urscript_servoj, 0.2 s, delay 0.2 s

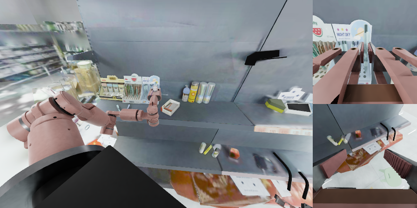R joints -102 85 115 -97 32 45 -16, 566 -443 -216, 72 3 -69, 1 -100 -3, 81. L joints -114 -74 139 -101 52 99 -86, 669 464 148, 85 52 -11, 52 -85 1, 9. Torso joints 379. Base. Head 34 34. Camera 48 29 529, 67 47 -58, 57 -82 0
servoj([-1.7834, 1.4790, 2.0106, -1.6873, 0.5591, 0.7839, -0.2874]) # right
rq_move(0) # right
servoj([-1.9859, -1.2969, 2.4296, -1.7688, 0.9047, 1.7264, -1.4942]) # left
rq_move(228) # left
set_torso([0.379])
set_base([0.000, 0.000, 0.0000])
set_head([0.5994, 0.5990])

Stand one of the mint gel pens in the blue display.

servoj([-1.9549, -1.2369, 2.4595, -1.6318, 0.9852, 1.6259, -1.6491]) # left
rq_move(236) # left
set_head([0.5978, 0.5993])
